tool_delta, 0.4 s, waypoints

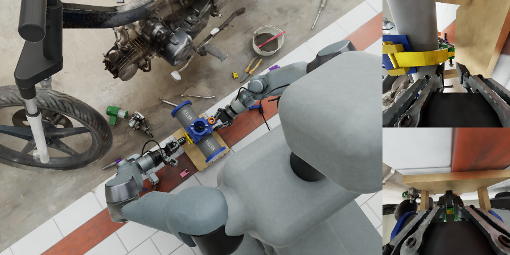R 77 1329 326, -69 53 -50, 58 -2 -82, 16. L -18 1299 289, 79 23 56, -17 97 -16, 25. Camera 1376, 0 97 25, 100 0 0

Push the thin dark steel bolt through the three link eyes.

R499500500500498500484 L480503509498500501475
